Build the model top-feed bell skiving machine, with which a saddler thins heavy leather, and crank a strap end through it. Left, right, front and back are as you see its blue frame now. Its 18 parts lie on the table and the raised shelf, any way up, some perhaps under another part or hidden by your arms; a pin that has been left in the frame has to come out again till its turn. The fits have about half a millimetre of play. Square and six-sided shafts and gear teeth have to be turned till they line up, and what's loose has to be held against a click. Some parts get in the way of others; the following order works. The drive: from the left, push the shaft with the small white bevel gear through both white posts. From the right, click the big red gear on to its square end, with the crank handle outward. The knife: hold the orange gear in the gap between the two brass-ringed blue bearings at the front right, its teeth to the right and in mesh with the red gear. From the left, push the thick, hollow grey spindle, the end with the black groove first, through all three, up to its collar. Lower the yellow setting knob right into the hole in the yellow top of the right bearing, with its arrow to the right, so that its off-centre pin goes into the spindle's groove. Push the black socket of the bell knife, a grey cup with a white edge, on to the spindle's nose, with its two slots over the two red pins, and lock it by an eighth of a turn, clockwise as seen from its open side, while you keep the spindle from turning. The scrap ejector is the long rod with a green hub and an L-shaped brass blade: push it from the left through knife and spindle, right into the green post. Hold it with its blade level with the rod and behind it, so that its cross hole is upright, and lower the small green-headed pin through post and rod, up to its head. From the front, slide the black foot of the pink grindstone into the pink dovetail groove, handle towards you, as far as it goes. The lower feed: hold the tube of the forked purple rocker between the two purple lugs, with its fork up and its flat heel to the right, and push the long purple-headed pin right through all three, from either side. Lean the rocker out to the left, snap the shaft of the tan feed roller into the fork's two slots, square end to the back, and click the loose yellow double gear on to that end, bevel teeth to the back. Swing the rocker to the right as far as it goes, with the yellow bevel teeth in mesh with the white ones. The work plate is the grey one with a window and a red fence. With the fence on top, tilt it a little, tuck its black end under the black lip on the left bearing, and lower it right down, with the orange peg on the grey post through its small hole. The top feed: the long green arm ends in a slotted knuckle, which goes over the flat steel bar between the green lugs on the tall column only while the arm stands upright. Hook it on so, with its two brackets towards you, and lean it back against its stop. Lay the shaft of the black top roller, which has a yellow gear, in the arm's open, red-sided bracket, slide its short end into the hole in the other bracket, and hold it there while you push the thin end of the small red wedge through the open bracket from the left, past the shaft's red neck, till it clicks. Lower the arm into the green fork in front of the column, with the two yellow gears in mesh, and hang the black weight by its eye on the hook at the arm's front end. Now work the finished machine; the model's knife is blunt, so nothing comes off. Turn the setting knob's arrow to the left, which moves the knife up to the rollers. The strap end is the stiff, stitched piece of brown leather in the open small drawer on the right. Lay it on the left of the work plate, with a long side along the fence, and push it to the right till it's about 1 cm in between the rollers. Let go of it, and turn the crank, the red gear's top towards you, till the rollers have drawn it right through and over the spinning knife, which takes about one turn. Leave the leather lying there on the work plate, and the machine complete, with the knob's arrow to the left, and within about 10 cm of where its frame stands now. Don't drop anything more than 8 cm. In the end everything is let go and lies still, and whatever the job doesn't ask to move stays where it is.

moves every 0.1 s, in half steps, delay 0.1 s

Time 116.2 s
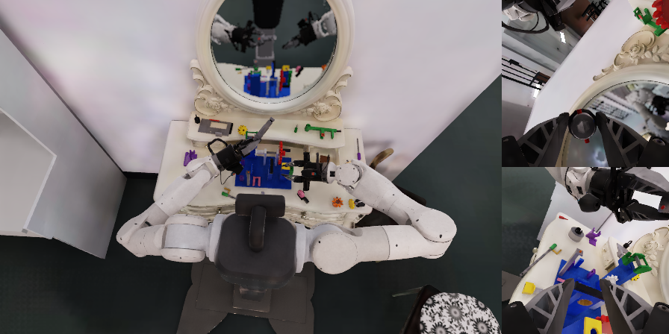C562 R535764385412536531511452587032e627706302 L508733405586474545481565574031e404755316

R557548487468556545500e499536420
R583560485465562539500e495520414
R602568475464566531500e489504413
R619574464466566523500e485486413
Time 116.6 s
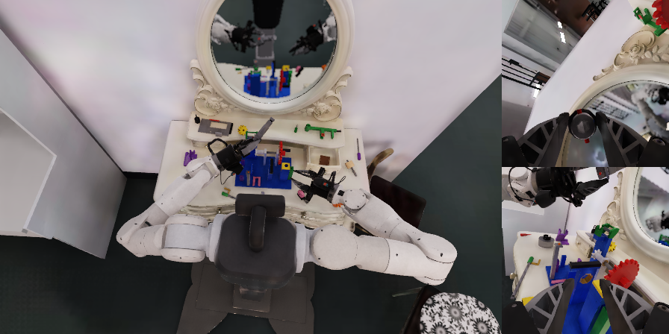C562 R550774383424522562559482579032e626711286 L508733405586474545481565574031e404755316

R630576451467566517500e481472419
R635574439469564509500e480462429
R633568429470558502500e479452440
R624556424474550498500e478450452
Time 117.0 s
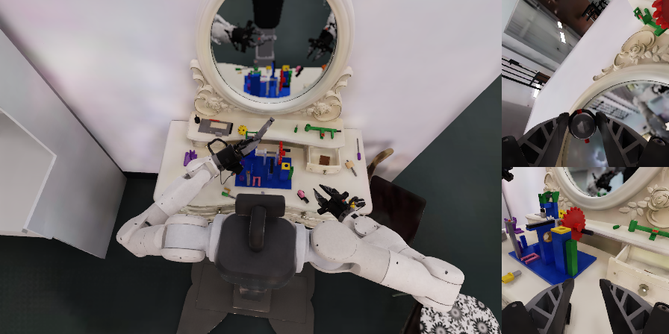C562 R578788372456533584589501546032e622705272 L508733405586474545481565574031e404755316

R612544425478542496500e479452464
R593532432482536496500e482456473
R568522448486526495500e487466483
R540512469492514497500e491478491
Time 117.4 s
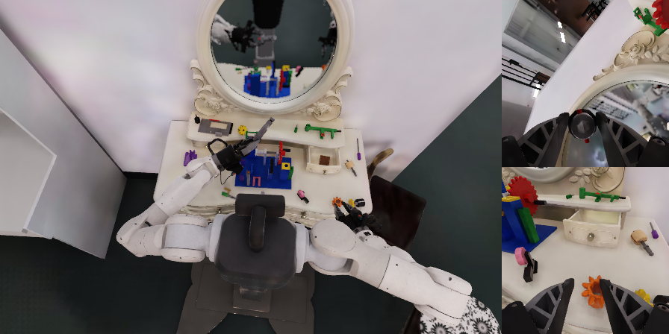C562 R597795359480545587598503521032e619697266 L508733405586474545481565574031e404755316

R517504487496504498500e498490496
R506500496
hold
hold
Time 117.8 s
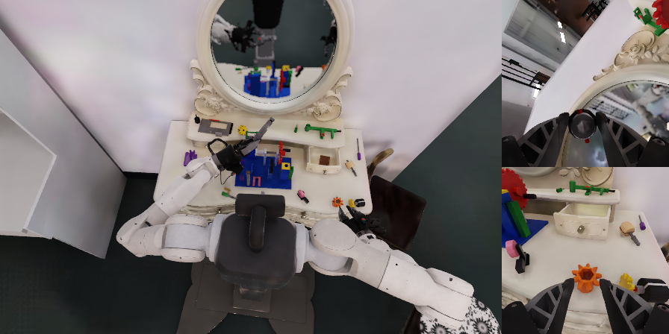C562 R599795358482546587598503519032e618695265 L508733405586474545481565574031e404755316

hold
R500508500500502500518
R500512500500502500518
R498514500500498500511
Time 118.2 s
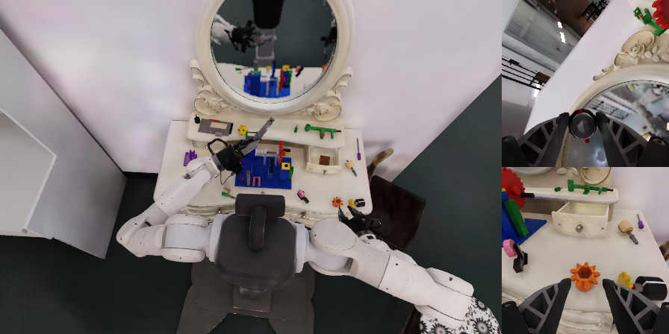C562 R599796358483547587598503518049e619696265 L508733405586474545481565574031e404755316

R500512502
R498512502
R498510500
R498510500
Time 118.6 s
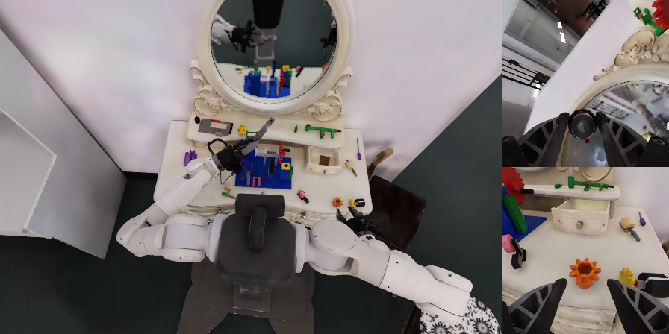C562 R599798358482547587598503519050e620697267 L508733405586474545481565574031e404755316

R498510500
R498510502
R498510502
R498510502
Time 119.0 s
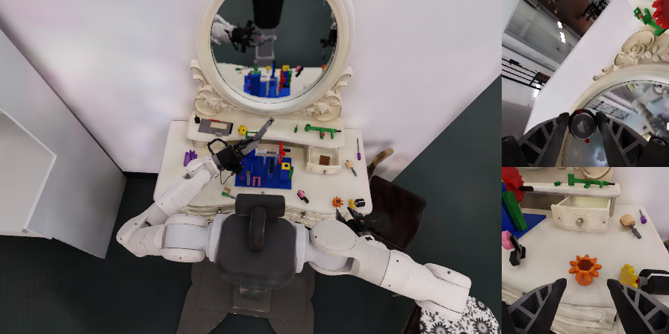C562 R599800358482547587598503519050e621698269 L508733405586474545481565574031e404755316

R498510500
R498510500
R498510500
R498506502
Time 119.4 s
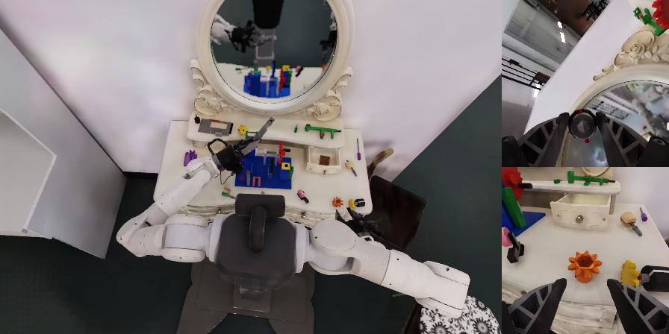C562 R599802357482547587598503519050e621699270 L508733405586474545481565574031e404755316

hold
hold
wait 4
R497506508
R495512516504500500500
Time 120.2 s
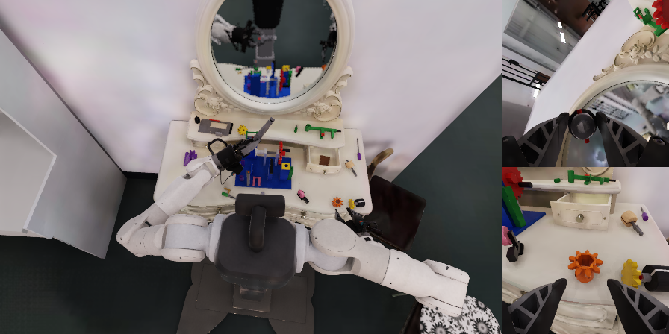C562 R599803358482547587598503519050e622700272 L508733405586474545481565574031e404755316

R496514520
R496514518502498502500
R497510516
R497510514502500502500
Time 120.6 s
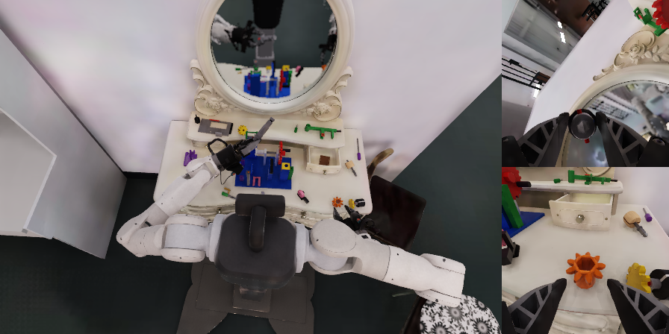C562 R598805362481544587598503520050e624704277 L508733405586474545481565574031e404755316

R499508510
R497506510
R499506510
R497506510502500500500
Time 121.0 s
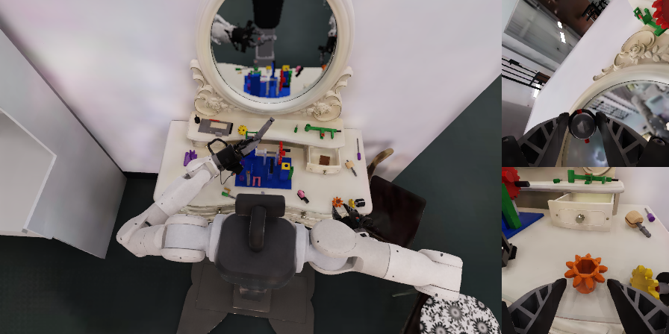C562 R597807365481543588598503520050e625706280 L508733405586474545481565574031e404755316

R499506508
R497506508
R499504508
R499504508
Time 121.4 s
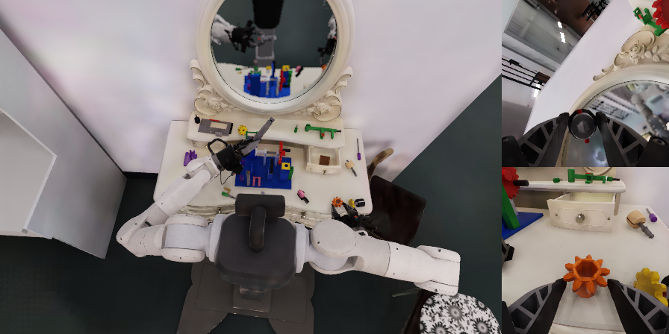C562 R597808366481543588598503520050e626707283 L508733405586474545481565574031e404755316

R501504508
R499504508
R499504508
R499504508
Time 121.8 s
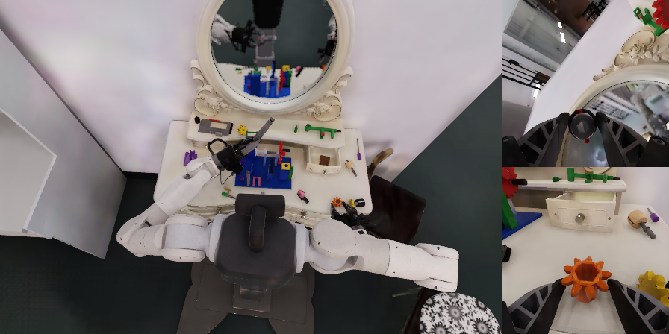C562 R596808368481543588598503520050e626708285 L508733405586474545481565574031e404755316

R499504508
R499504508
R499504508
R500504506
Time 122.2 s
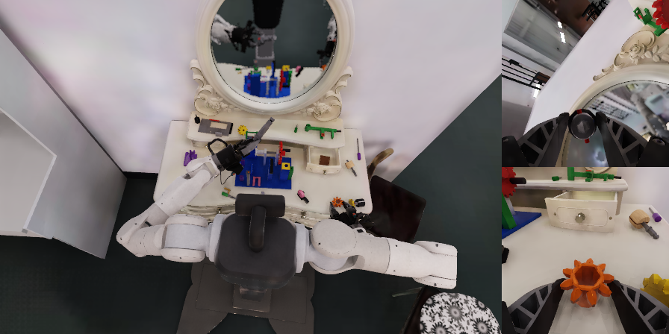C562 R596809369481543588598503520050e627708287 L508733405586474545481565574031e404755316

hold
hold
R500500500500500500460
R500500500500500500460
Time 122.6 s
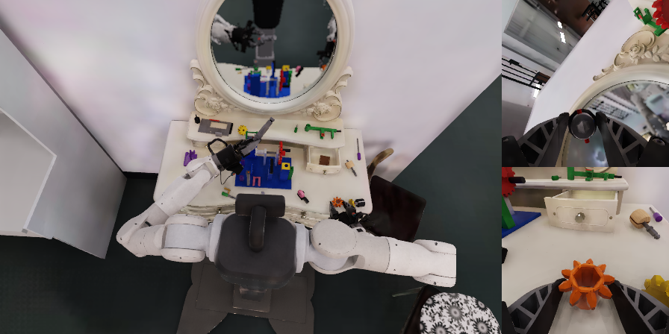C562 R596809370481543588598503520037e627709288 L508733405586474545481565574031e404755316

R500500500500500500464
R500500500500500500471
R500500500500500500471
R500500500500500500471
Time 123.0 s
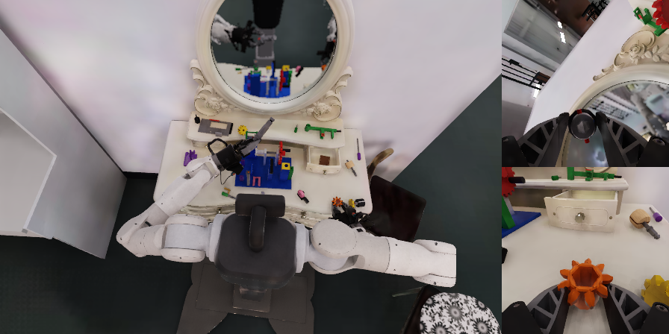C562 R596809370481543588598503520030e626708286 L508733405586474545481565574031e404754316

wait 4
R500488500 L499502508494498502490
R500476500 L497504518488496505490
R502468500 L496502522486494505490
R500466502 L496502522488492505490
R500468502 L498502520488494505490
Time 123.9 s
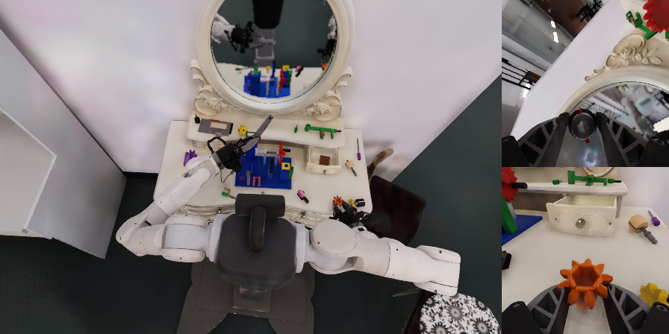C562 R596805369481543588598503520030e625706281 L508735410584482551476571566031e403754317

R494468504502498500490 L497502518488496505490
R490470505504496498490 L496500518490494505490
R486472505 L495502516490494505490
R486474505502498500490 L497502516490496503490
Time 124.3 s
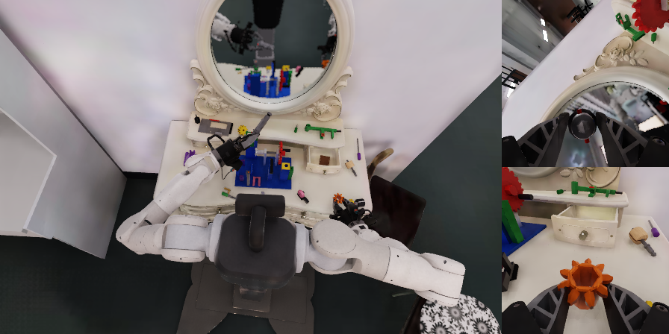C562 R594799370479542588598502522030e624704276 L507736414583489555471575559031e403754318

R486472505504498500490 L497502516490496505490
R488474505504496498490 L495502516490494505490
R486476505504496498490 L495502512490494505490
R483478507504496498490 L495504510492496503490
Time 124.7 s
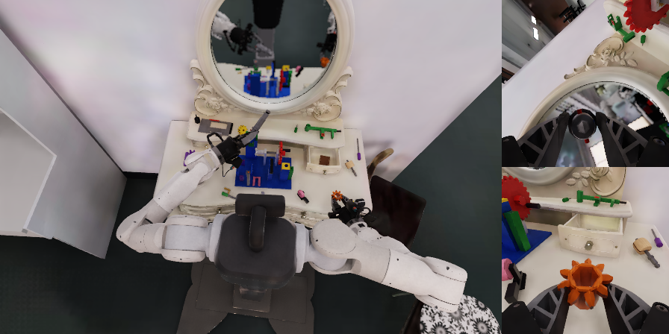C562 R591794372478540589597500524030e623703273 L506737417580496559466579552031e404753319

R479480508504496496490 L495504510492496503490
R479478508506494496490 L493506511492496505490
R481478508506494498490 L495504510492496505490
R483478509504496498490 L495506510492496505490
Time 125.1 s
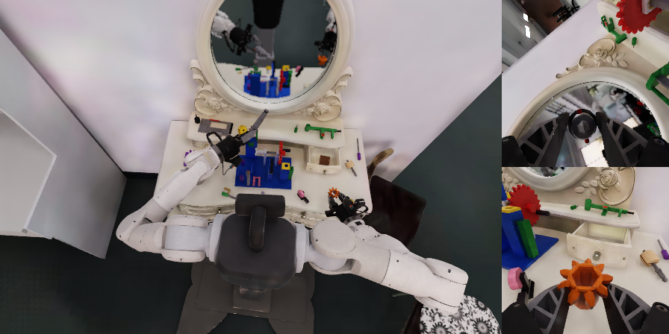C562 R588790373475537589596497527030e623702272 L505738419579501561463580547031e403753320

R481478510504496498490 L495504508492496505490
R483480507506496498490 L495502508494496502490
R483482507506496498490 L495504508494498502490
R481480508504496498490 L493508509492496505490
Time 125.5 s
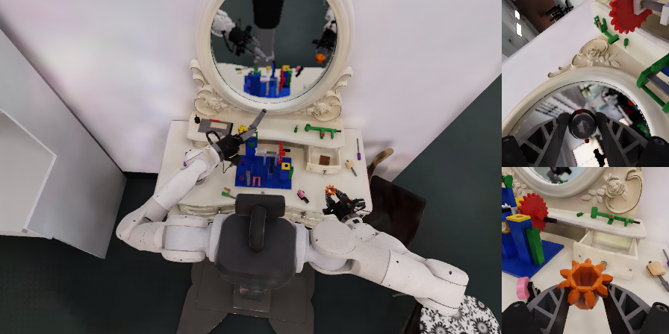C562 R583786375473535590595495531030e622702272 L504740421577506563460582541031e403752321

R477478510504494498490 L491508511492496505490
R479478510506494496490 L493506509492496505490
R481478510506496496490 L491508509492496505490
R479478508506496498490 L493508507492496505490
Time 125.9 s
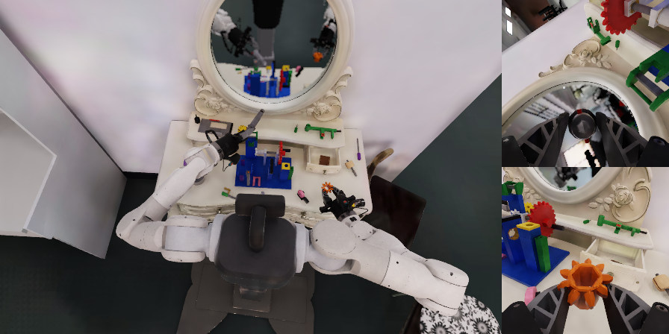C562 R579782377471533590594492534030e622702272 L502742423575513565456583534031e403752322

R479478508506494498490 L493506507492496505490
R483482507506496498490 L495504506494496502490
R481482508506494498490 L493506507494496502490
R475484508506494498490 L491508507494496504490
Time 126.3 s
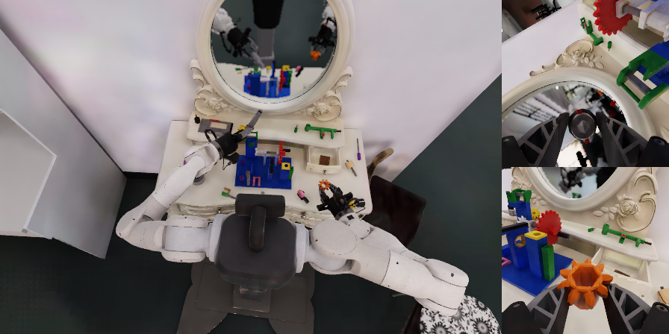C562 R575779378468530590592489537030e622702272 L500744424572518567453584528031e403752322

R473484508506494496490 L491506507492496505490
R473484508506492496490 L491508507492496505490
R472482506506492498490 L491508507494496504490
R475482508508494497490 L491508507492496505490
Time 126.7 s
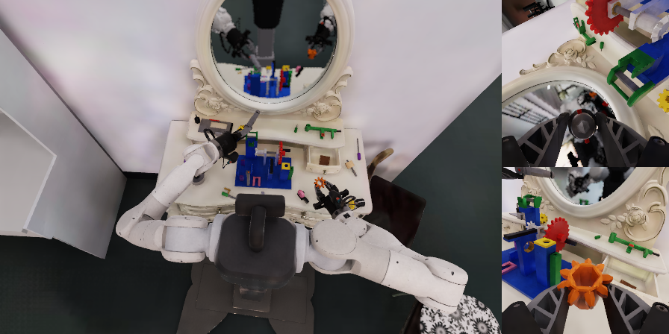C562 R570776379464527590590485540030e623703273 L498746425569524568450583522031e403751323

R475482508508494495490 L491508507492496505490
R476486506506494498490 L491508507494496504490
R474486506506494498490 L490510505492496505490
R472486506506492496490 L488510505492494505490
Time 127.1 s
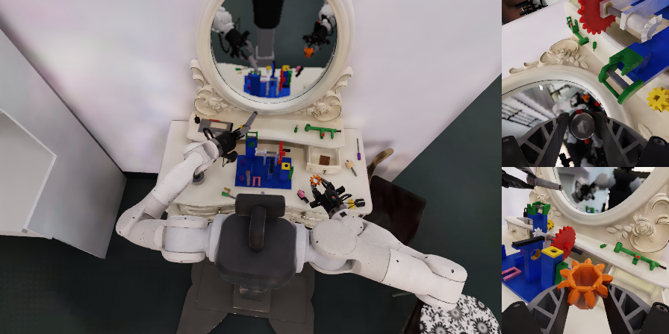C562 R565773381462523589588481543030e624704275 L497748427567530568447583516031e403751324

R470488506506492496490 L486508505492494505490
R472486506508492497490 L488508505492496503490
R472486506508492497490 L488508505492496505490
R472488504508494495490 L487510507490494505490
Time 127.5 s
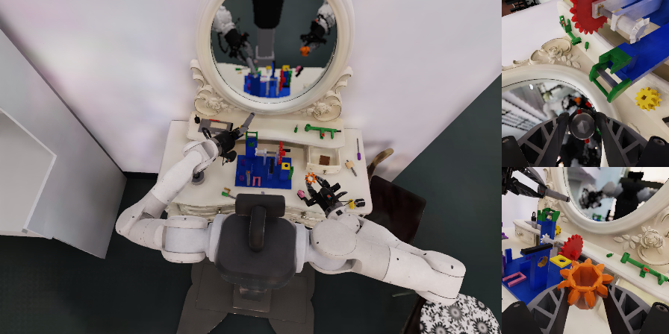C562 R561770382458521588585477546030e625705278 L494750427564535569444582510031e403750325

R470488504508494495490 L486508505492494505490
R478492504504494498490 L490506505494496502490
R480492504504494498490 L490506503494498502490
R476490504508494497490 L486508503492496505490
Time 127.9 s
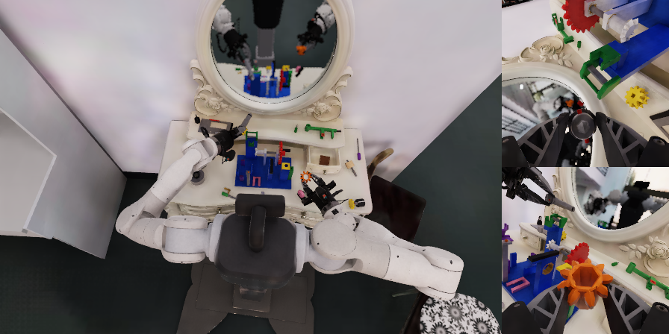C562 R555768383454518587583472549030e626706282 L492752428560541569442581503031e403749326

R470488506508492495490 L482508503492494505490
R470490504508492495490 L484506503492494505490
R472486506508492495490 L484508503492494505490
R470488504508492497490 L484506503492494505490
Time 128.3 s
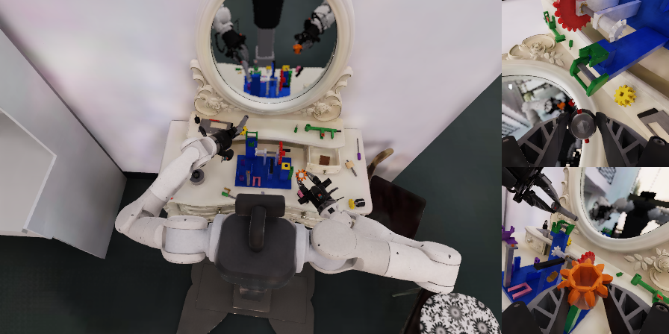C562 R551766384451515586580468551030e626708285 L489753428557546568440580496031e403749327

R470488504508492497490 L484508503490494505490
R472490504508492495490 L484506503492494505490
R474490506508492495490 L482508501492494505490
R472488506508492495490 L482508499490494505490
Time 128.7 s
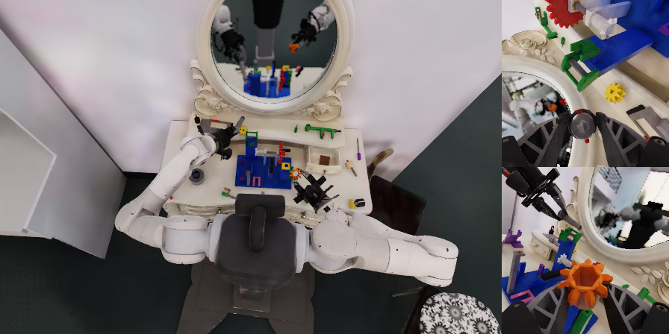C562 R544764385446511583575462554030e627709290 L486755429552553567437577488031e403748328

R472488506508494495490 L482506499490494505490
R472488506508494495490 L482506501492494505490
R470488504508492495490 L480508502492494505490
R472488506508492495490 L480508502492494505490
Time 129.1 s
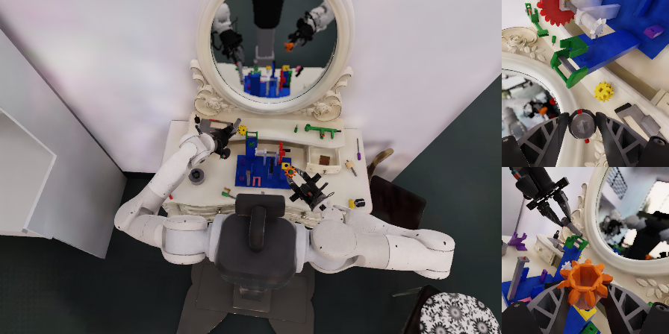C562 R538762386442508581571457555030e627710295 L482757428547559566435574481031e402747329

R474488506510492495490 L480506500492494505490
R474488506510492495490 L478506498490494505490
R472488504510492495490 L478506498490494505490
R472488504510492495490 L476504500490492505490
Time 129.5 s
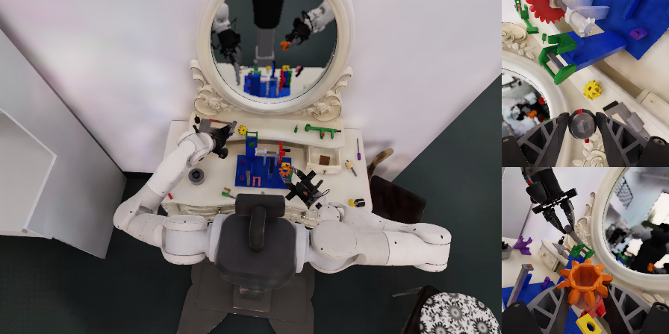C562 R533760387438505578567452557030e627712300 L478758428543564563434570473031e402745330

R472488506508492495490 L478504498490492505490
R472488506510492495490 L478504498492492505490
R480492504508494495490 L484502499494496502490
R482494501508494495490 L482502497492494503490
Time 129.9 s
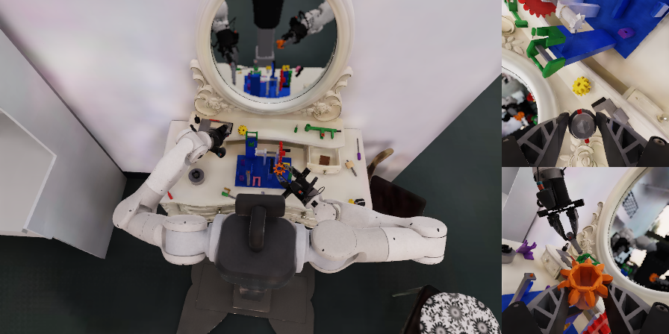C562 R528758387434503575562447557030e627713305 L475760427538569561434567466031e401744331

R476490502510492495490 L474502496488492505490
R472490502511490493490 L469502494488490505490
R472490502511490493490 L467502495488490505490
R476492500509492493490 L473504494490492505490
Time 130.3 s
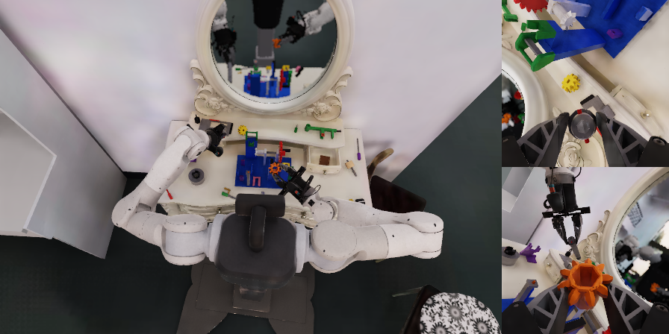C562 R523757387430501571557441557030e626713309 L470760426533575558434562458031e401743332

R478492498511490493490 L473500494490490505490e484470505
R478494498511490493490 L471500490488490505490e480462504
R478494498511490493490 L467498491488490505490
R478494496511490493490 L471500488488490503490
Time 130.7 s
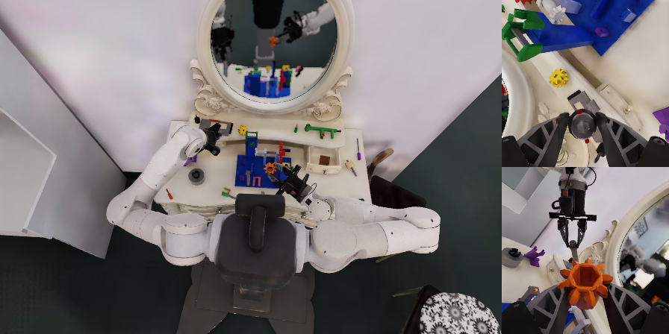C562 R518755387424499565549433556030e626714313 L464761423526581553436555447031e398737333

R482494497511492493490 L473500490488490503490
R484496497511492493490 L473496490490490503490e484464501
R484496495509492493490 L473494488490490503490e480456500
R484496495509492493490 L471494488490490505490
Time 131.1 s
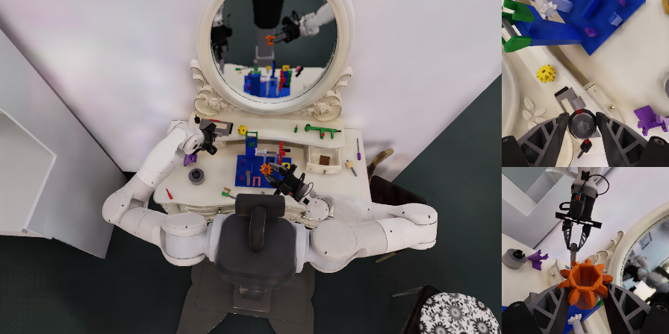C562 R515754386421498561544428554030e625714315 L460761421522585548438551440031e397734333

R484496495511490493490 L475496486488490503490
R484498495511490493490 L473496486488490503490
R490498497508494497490 L479496494494494502490e486464497
R490498495508494497490 L481494492494494500490e483458493
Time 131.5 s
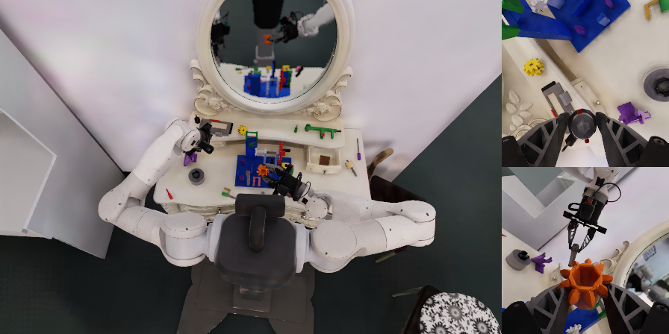C562 R511754385417497555537422551030e624714317 L455760418518589543442544432031e395729333

R487498493510492495490 L475494486490490503490
R485498493509492493490 L473494484490488503490
R485496493511492493490 L475496484490490501490
R483496493511492493490 L475494484488490501490e489468493
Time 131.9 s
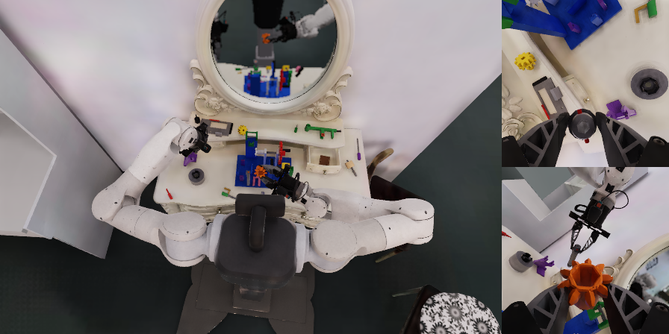C562 R508754383414496550531417547030e624714319 L450759415514592537446538425031e393724332

R490498497508494495490 L481494492492492501490e490466495
R490498497508494495490 L479494492494492500490
R488498495509492493490 L481496484492490499490
R485498493511492493490 L476494480490488499490
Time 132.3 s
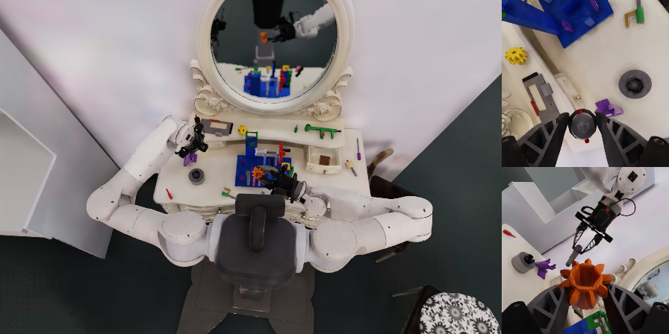C562 R506754381411497545525414544030e623714321 L447759412512594532451534420031e391719331

R485498493511492493490 L478492480490488499490
R485498493511492493490 L476492480490488501490e491472491
R492498497508494495490 L485496489494494500490e493474493
R492498497508494495490 L485496489494492499490
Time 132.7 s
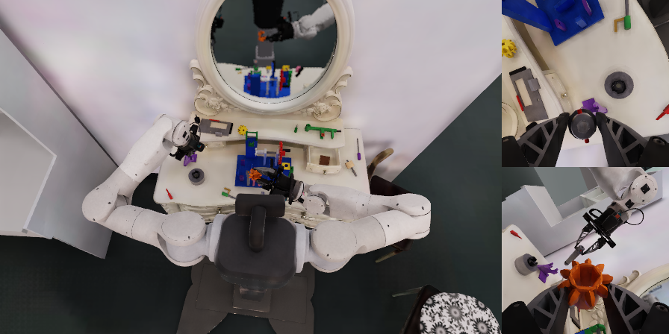C562 R503753380409498540519410539030e622714323 L443757408510596527457528414031e390716329

R488498495510492495490 L484496481492490497490
R485496493512490495490 L480494478490488499490
R485498493511490493490 L480494476490488499490
R485498493511492493490 L480494478490488497490
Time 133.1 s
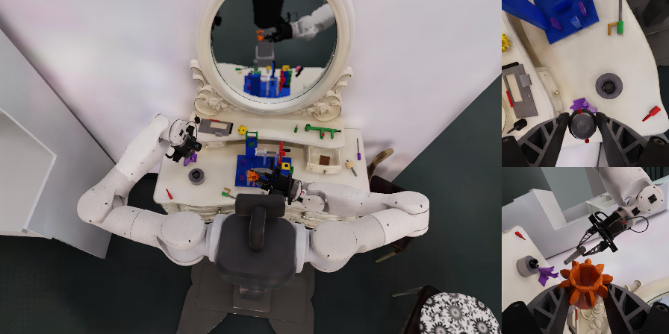C562 R501753378406499534513407534030e622714325 L440757403511597521464523410031e389712327

R481498490517486489490 L487496489494494499490
R479500486525480484490 L494498499
R483502487527478482490
R491508489527478482490
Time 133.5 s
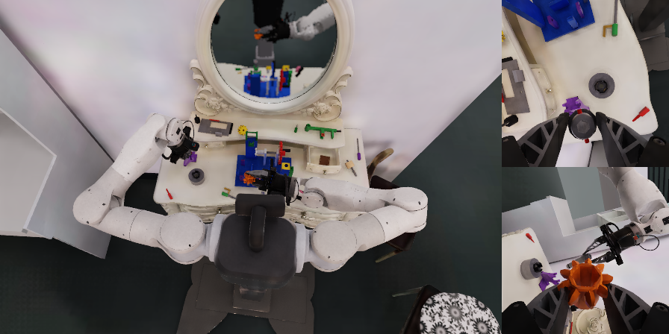C562 R497754375403505522500402520030e621712328 L439756402511598519467521408031e388710325

R501512492527478482490
R507514493524478480490
R516516497523482482490
R520516500521484484490
